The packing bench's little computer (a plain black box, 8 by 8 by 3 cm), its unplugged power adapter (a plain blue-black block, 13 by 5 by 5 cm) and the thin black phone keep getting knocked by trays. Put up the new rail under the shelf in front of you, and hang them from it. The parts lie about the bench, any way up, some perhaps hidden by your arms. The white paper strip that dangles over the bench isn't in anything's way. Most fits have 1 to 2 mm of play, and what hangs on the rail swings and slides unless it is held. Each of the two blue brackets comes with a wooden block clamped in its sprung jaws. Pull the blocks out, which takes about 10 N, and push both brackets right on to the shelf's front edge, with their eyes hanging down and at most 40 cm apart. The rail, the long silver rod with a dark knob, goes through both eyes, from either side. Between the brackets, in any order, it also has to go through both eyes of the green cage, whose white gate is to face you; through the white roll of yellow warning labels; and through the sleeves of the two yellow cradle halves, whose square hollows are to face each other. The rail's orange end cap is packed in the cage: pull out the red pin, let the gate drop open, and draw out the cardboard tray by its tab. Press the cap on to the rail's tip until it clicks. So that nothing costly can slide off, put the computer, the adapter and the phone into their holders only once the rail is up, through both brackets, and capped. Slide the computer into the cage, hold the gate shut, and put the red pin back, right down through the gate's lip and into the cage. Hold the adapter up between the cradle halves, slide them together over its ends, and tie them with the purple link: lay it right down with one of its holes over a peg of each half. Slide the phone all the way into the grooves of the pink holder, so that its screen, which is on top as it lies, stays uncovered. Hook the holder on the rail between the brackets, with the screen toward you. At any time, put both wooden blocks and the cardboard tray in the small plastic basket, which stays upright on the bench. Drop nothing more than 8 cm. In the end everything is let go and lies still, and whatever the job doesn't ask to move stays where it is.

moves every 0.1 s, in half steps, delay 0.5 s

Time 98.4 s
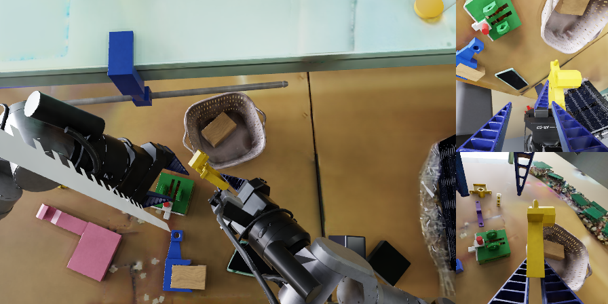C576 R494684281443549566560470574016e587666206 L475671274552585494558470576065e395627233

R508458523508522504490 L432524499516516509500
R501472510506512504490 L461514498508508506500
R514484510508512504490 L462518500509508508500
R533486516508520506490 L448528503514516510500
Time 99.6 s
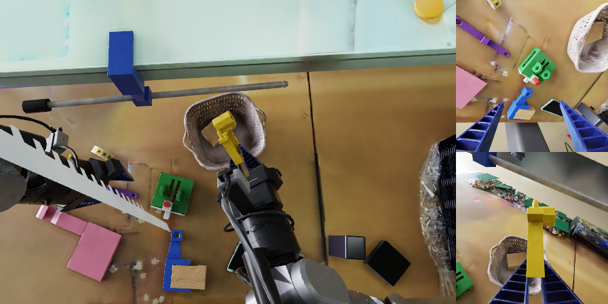C576 R505667294473532591587467538016e572672204 L439685275534594508583467545083e382622216

R540508512506512506490 L466526505508508506500
R551500521513514513490 L452536508514514510500
R564508521513516513490 L442544504515514512500
R549492528515512514490 L444540508515514512500e496512474
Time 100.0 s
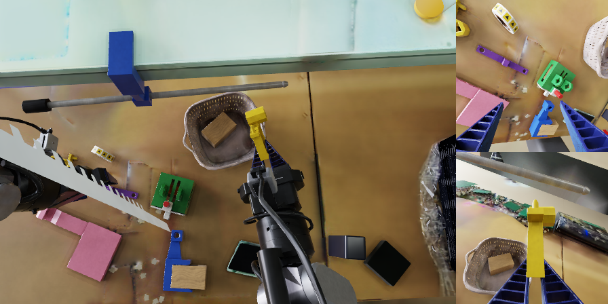C576 R518669297484524596594473522016e577673195 L427694276527595515590469531083e380621210

R534480533517508513490 L440540509515514512500e496514476
R527472535519506513490 L447538511515514508500
R515466537519500513490 L444538510514514510500
R505458540522498514490 L441536511515516512500
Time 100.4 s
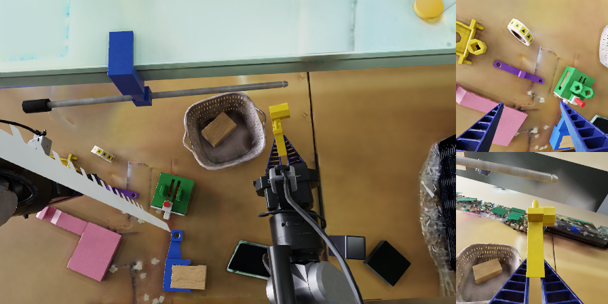C576 R528670300492516598597479511016e579673189 L418700278523595521594473519083e378621206

R502456537521498512490 L446532509514514510500
R503478520511498507490 L444532510516514509500
R504492507 L445532512516516509500
R503496501 L448528509511512509500
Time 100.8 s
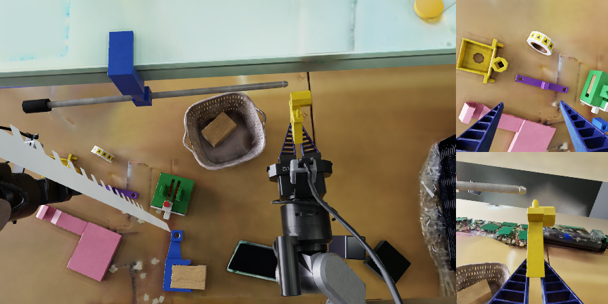C576 R534666307495503600599488505016e578673187 L406708280518594530598479505083e377623202

L468516506508506506500
L475512506508504504500
L475514506508506504500
L475514506506506504500
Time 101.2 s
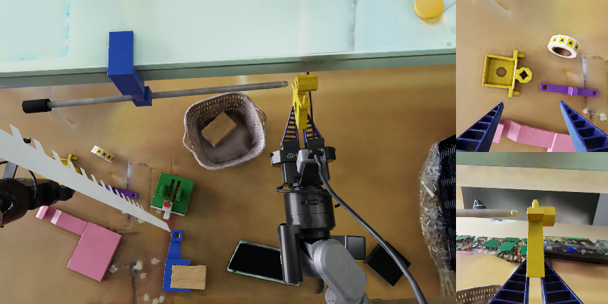C576 R534660313494491599600495506016e577673189 L394715283515591538599488490083e377625198

L481512506506504504500
L485510505505504503500
L488510502
L491506503503502501500
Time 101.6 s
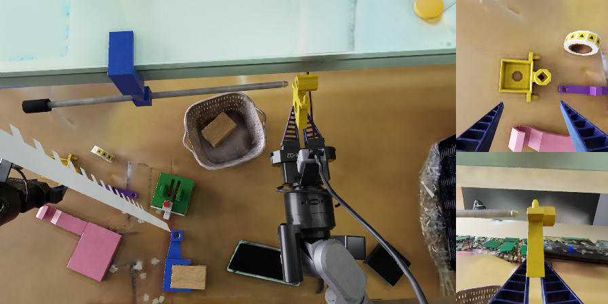C576 R535660313494491599600495506016e577673189 L387718285513589543598494483083e377627197

L493504504
L492504503504502501500
L492504503
L494506502503502501500
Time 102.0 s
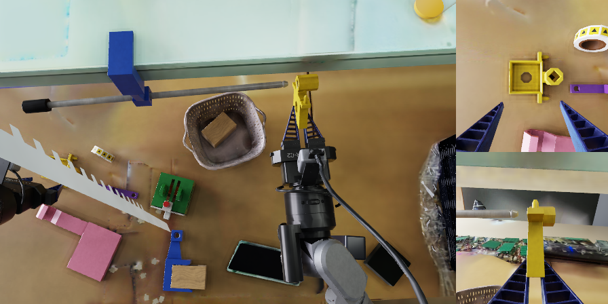C576 R535660313494491599600495506016e577673189 L383721285513588546598497479083e378629196

L497504503
hold
hold
hold
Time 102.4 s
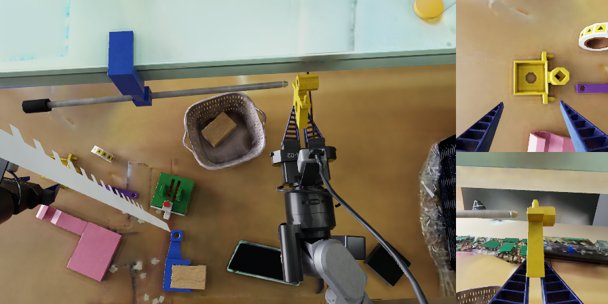C576 R535660313494491599600495506016e577673189 L381721286512587548597499477083e378630196

hold
hold
hold
hold
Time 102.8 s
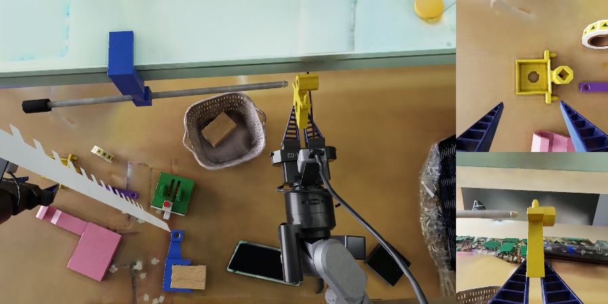C576 R535660313494491599600495506016e576674189 L380722286512587548597499477083e378630195

R491498497499502498490
R482496496
R471498495
R473500496
R470504497
R466506499
R463508497e489502516
R463506497e494500521
R468504498
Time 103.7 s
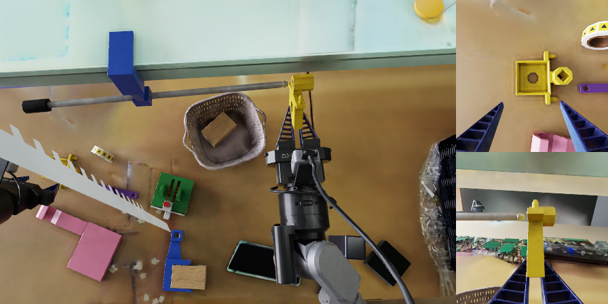C576 R532659312495491599600494504016e574674190 L380722286512587548597499477083e378631196

R481504500
R485504499
R485504499e504496518
R482504497e507496521
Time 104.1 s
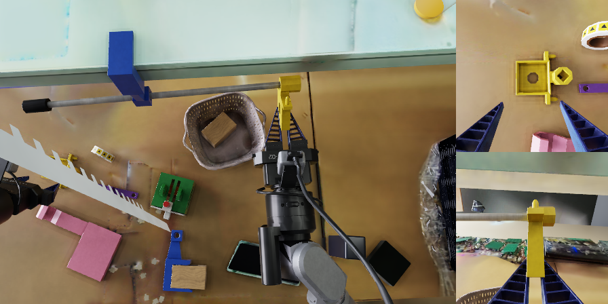C576 R526659312496491600600495504016e570675191 L380722286512587548597499477083e378631196

R483504499
R483504499
R483504499
R487504498e506496517
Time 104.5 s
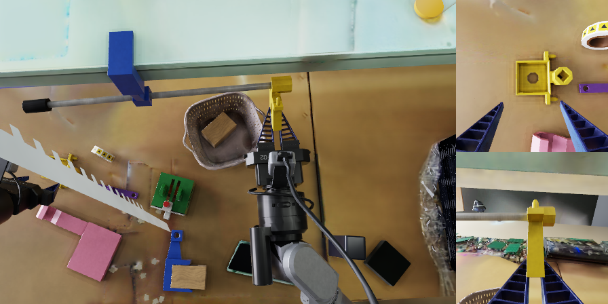C576 R522659312495491599600494504016e569675193 L380722286512587548597499477083e378631196

R491504499e509496516
R494504500
R496504499
R496504499
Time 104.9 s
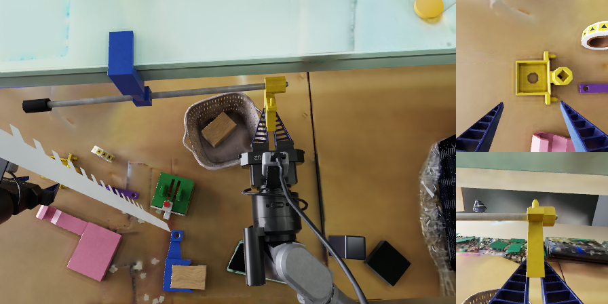C576 R520659311495491599600494504016e569675196 L380722286512587548597499477083e378631196

R496504499
R496504499
R496502499
R496502499
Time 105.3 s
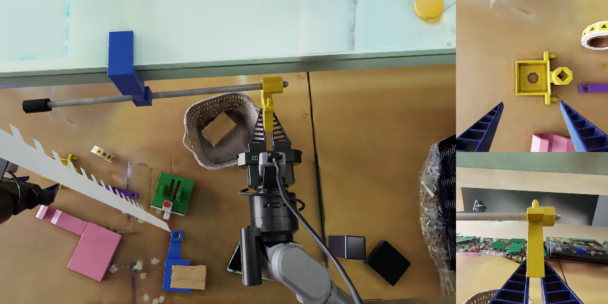C576 R518659311495491599600494504016e570674198 L380722286512587548597499477083e378631196

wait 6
R500502506513500500490 L504526513
R500504513523500501490 L511552526
R499512509516498499490 L509546520
R499510511518498498490e509494520 L503526514
R501504515527500499490e509490535 L500518513
R499508517531500498490 L500512506501500502460
R499508517531498498490 L498504501501500502460
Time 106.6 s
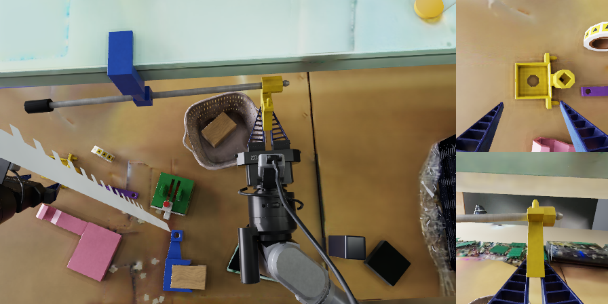C576 R518659312495484599600495504016e569674198 L381725288513586549597499476083e380633197

R499508511516498497516 L499484496500500500460
R499506504503500497516 L500470494498500501460
R501508485500500500512 L499468496500500500460
R503514472 L501478496500502500460
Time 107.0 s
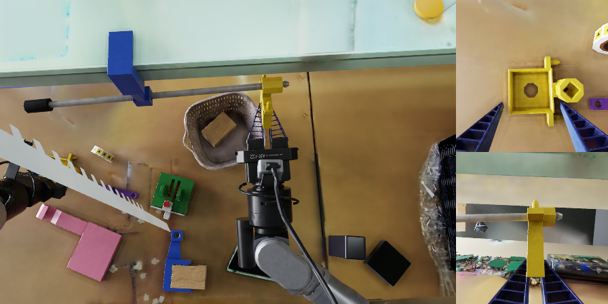C576 R518659314495469595600495504016e570674201 L382731291513586549597499476083e383639201

R504516467 L499484492
R504512473 L501486496
R504510480e512498498 L501488496
R503506484e511496503 L499490496
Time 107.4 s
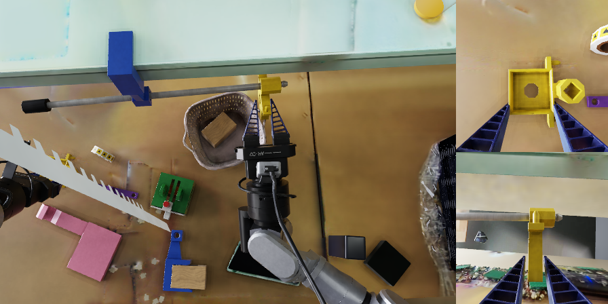C576 R518661316493457590600494504030e569672206 L382728291512587549597500477062e382637200

R500502487 L499492498
R501504489 L499494498
R503506489 L499492498
R503504489 L499492498
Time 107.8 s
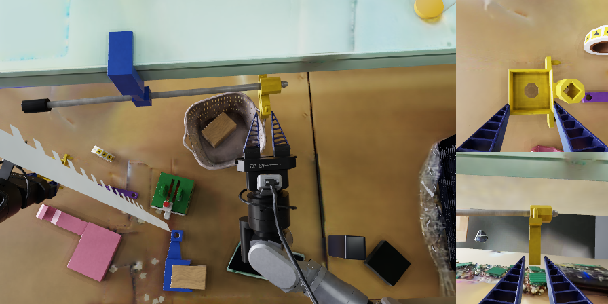C576 R518663311493457590600494504030e570673203 L382725290512587548597500476062e380634199

R503504489 L499494498
R501504491 L499494498
R501502496 L500496500
hold
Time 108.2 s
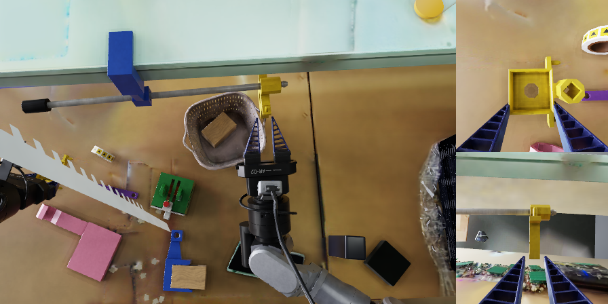C576 R518664308493457590600494505030e572673203 L382724289512587548597500476062e380633198

hold
hold
R508508497491502503507 L526482502501496491490
R516516497481502506507 L552466504501490483490
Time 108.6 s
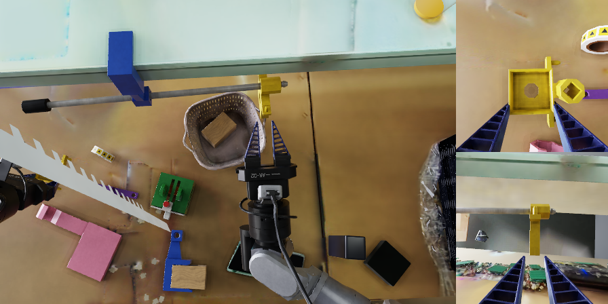C576 R518665306493457590600494505030e572673201 L382723289512587548597500476062e379632198

R518516498478502509500 L561460505501490478490
R513508500487502506500 L539474504502496487490
R509508495487500506500 L537476503500496487490
R512520492480500509500 L552468504500492481490
R513518489480500509500 L561462507502490480490
R509510495487500506500 L539476504501494489490
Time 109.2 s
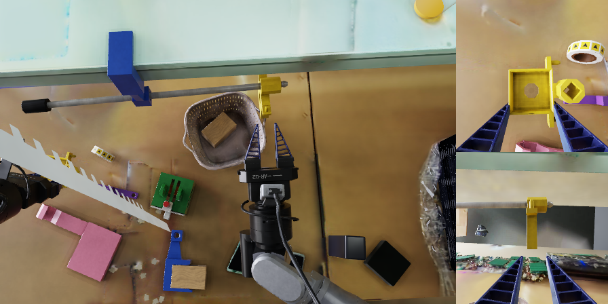C576 R520668306495466594600497504036e573673199 L389719290517585549598491481062e379631197

R504514486487498506500 L542478507500496487490
R500526475481496506500 L556474509500492481490
R498530469479496507500 L568468513502492480490
R497516480487498504500 L543480509503496489490
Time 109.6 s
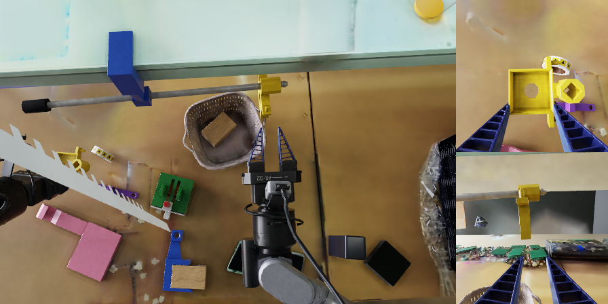C576 R522672305497478598600503504036e575674194 L399713290525582551597479487062e378630196

R492518475487494504500 L546482510502498487490
R489528466481492506500 L559480512500494481490
R487532460479492507500 L570474515500492481490
R491518473487494506500 L545484508501496489490
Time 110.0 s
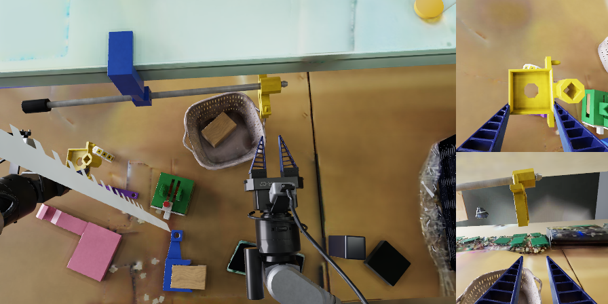C576 R523676301496490599600507505036e576673189 L409708292531579552594468493062e378629196

R487510481489494506500 L547484508503498489490
R478510478484490509500 L559482512501494483490
R475510475483488512500 L572478514500494481490
R487504485489494506500 L545486508500496487490
